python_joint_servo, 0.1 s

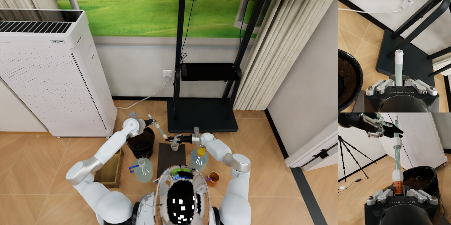R joints -8 67 -60 42 79 1 -60, 580 49 379, 8 97 -23, 87 -18 -45, 21. L joints 15 -44 22 -91 -128 23 -44, 662 143 483, 63 -39 -67, 16 -78 61, 15. Camera -104 36 1549, 63 0 -78, 4 -100 2
right.servo_j([-0.140, 1.165, -1.043, 0.742, 1.378, 0.011, -1.040])
right.gripper.move(0.021)
left.servo_j([0.269, -0.761, 0.381, -1.596, -2.236, 0.400, -0.759])
left.gripper.move(0.015)

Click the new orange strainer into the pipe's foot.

right.servo_j([-0.162, 1.152, -1.042, 0.742, 1.381, 0.041, -1.058])
right.gripper.move(0.009)
left.servo_j([0.276, -0.766, 0.388, -1.597, -2.244, 0.411, -0.751])
left.gripper.move(0.000)
